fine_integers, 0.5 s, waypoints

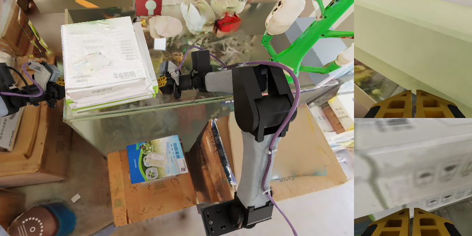R 479 -109 29, 27 89 -36, 96 -28 4, 0. L 530 195 29, 49 -76 -43, -84 -54 1, 0. Camera 96 -22 615, 37 -20 -91, -23 -97 12
47864,-10896,2860,-17072,-13263,-12123,0,52987,19533,2858,20229,-10915,12634,0

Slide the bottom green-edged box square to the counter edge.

45831,-8349,3126,-16284,-13261,-11271,0,53371,18906,3399,20230,-10785,12750,0
